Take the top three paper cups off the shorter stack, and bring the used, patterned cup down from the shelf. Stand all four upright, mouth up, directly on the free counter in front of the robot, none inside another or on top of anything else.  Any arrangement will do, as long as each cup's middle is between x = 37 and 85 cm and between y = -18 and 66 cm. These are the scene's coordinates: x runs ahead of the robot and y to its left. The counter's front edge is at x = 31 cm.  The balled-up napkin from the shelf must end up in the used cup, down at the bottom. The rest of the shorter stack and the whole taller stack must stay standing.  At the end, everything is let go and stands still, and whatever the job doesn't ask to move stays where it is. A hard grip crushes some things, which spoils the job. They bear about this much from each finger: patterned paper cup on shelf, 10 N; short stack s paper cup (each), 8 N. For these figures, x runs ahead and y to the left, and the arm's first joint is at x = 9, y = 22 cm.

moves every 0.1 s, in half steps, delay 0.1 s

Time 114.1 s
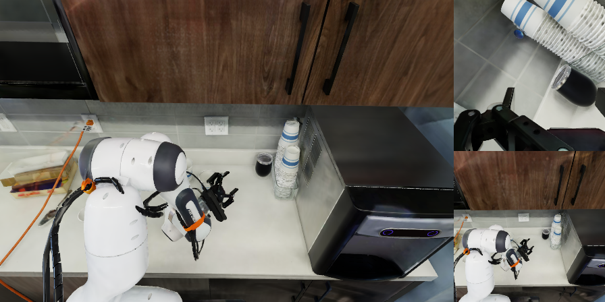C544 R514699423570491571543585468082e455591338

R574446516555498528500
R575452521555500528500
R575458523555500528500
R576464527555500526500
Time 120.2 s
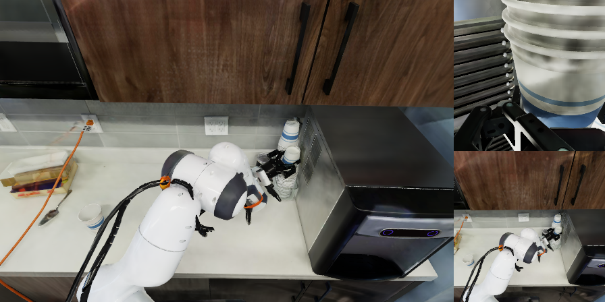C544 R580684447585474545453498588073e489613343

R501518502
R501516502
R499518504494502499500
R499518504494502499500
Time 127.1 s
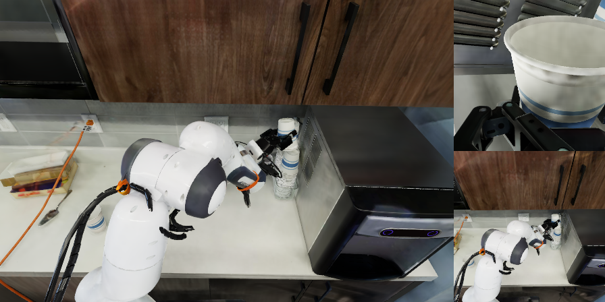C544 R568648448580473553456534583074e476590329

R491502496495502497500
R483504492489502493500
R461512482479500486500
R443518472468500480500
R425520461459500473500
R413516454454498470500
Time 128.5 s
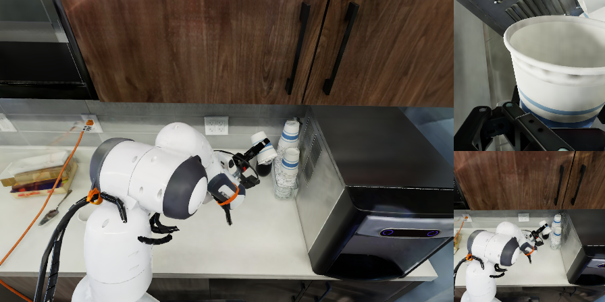C544 R541660438573479565480585549074e467583322

R422520448450496467500
R428524451450494467500
R435528455450494469500
R438532458450494469500
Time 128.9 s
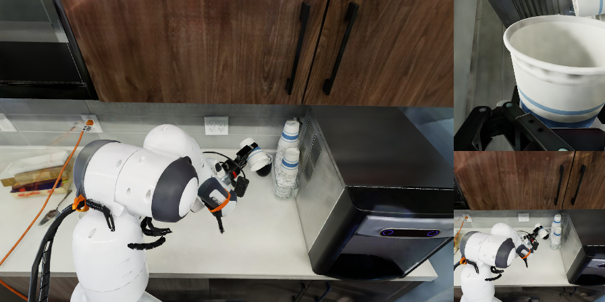C544 R531665433570484570494596527074e463580318

R444536461450494469500
R447538464450494469500
R454544468450496469500
R458546469449496471500
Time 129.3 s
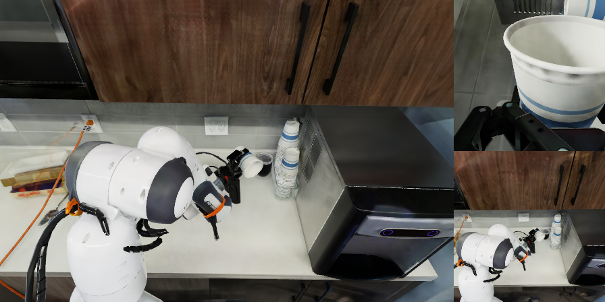C544 R525672430568491573510599504074e462579316

R464552472449496471500
R469556474451496471500
R477560478451498471500
R482568481451498471500e490506516
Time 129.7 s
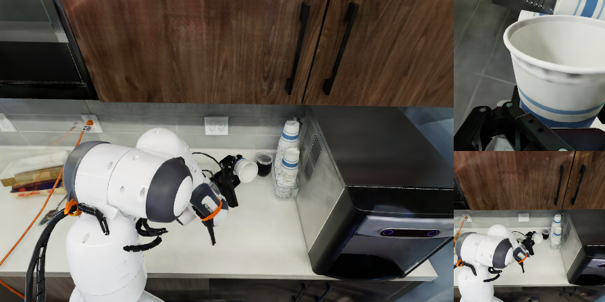C544 R520679427566498575525595480074e461579317

R486574482449498471500e491510527
R485578484449498471500
R487578486451500471500
R490578489451500473500
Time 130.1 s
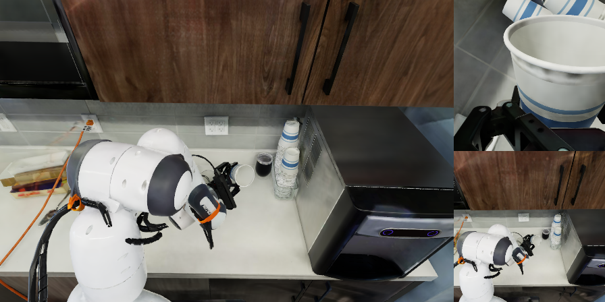C544 R518689425566506575540582459074e461581321

R492580492451500473500
R495578495451500473500
R495578495451500473500
R495580497451500473500
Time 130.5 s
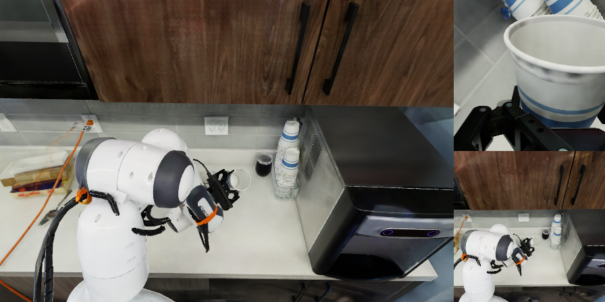C544 R516700423568513572551563441074e461584326

R493580496451500473500
R493580496451500473500
R493580496451500473500
R495580497451500473500
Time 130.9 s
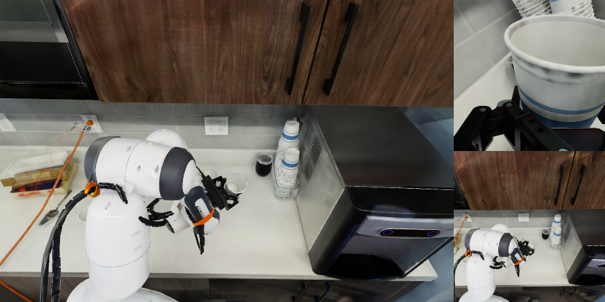C544 R515711422571519568558539428074e460588333

R495580497453500474500
R495580497455500474500
R496580499462500480500
R498576500469500484500
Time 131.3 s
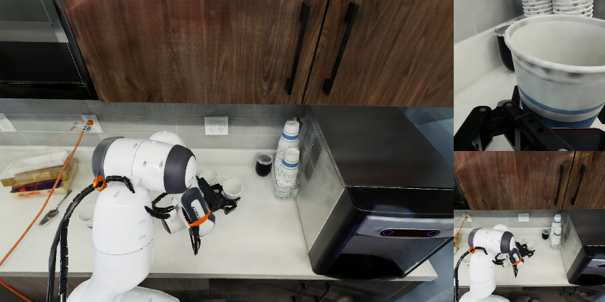C544 R514722421574524563562513422074e459594340

R500558500480500491500
R504550501489500495500
R504540501495500497500
R504534501
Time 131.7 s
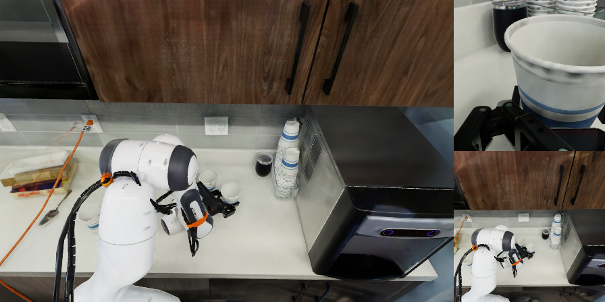C544 R514731421575526560562502422074e459600346

R502530500
R502526500
R500522500
R500520500
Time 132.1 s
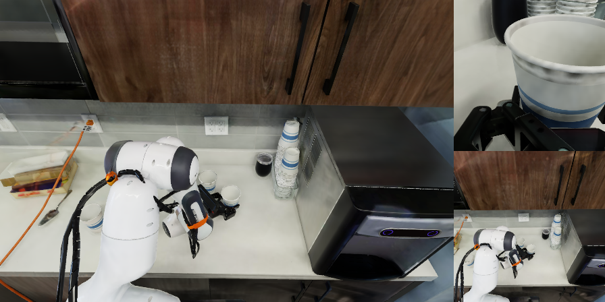C544 R514736421576526560562499422074e459604349

R500520500
R498518500
R498512500
R496510499
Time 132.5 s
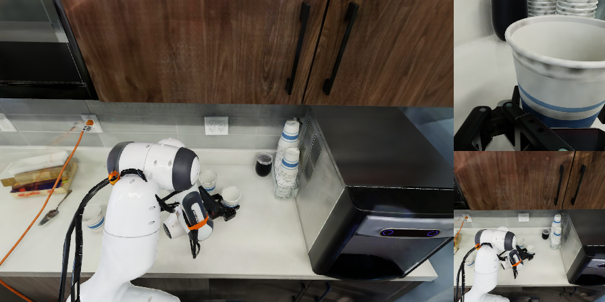C544 R514738421576526560562498422074e459606351

R497508497
R497504497
R497502497
hold
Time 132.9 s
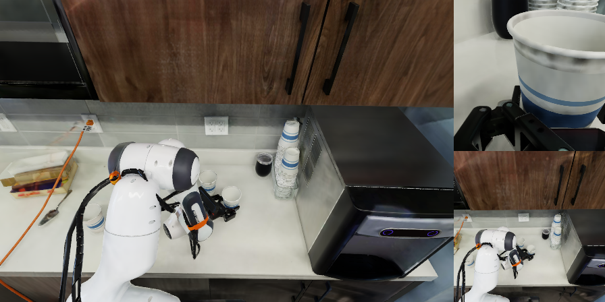C544 R514739421576526560562498422074e459607351

hold
hold
hold
hold
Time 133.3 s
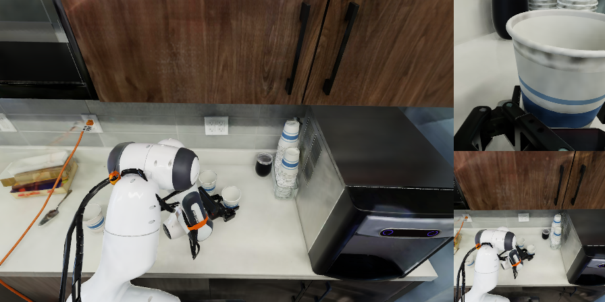C544 R514739422576526560562500422074e459607351

hold
hold
hold
hold
R499500498498500500516
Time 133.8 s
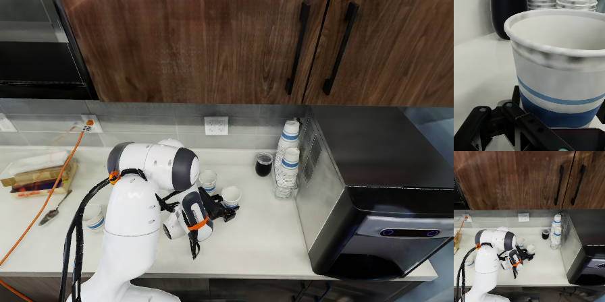C544 R514739421576526560562500421074e459607351

R500500498498500500516
R500498500498500500514
hold
hold
